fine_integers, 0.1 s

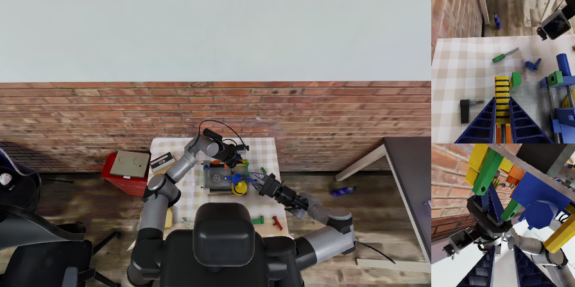R 369 -178 250, 54 84 7, -69 49 -53, 26. L 463 -146 212, 1 -70 -71, -100 -1 -1, 18. Camera 25 -4 1296, 45 0 -89, -1 -100 0
36918,-17835,24994,-10588,10753,3494,2583,46279,-14574,21159,17684,-17695,7404,1797

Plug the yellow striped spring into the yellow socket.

36905,-17828,25001,-10581,10764,3491,2687,46269,-14290,20801,17624,-17620,7580,356
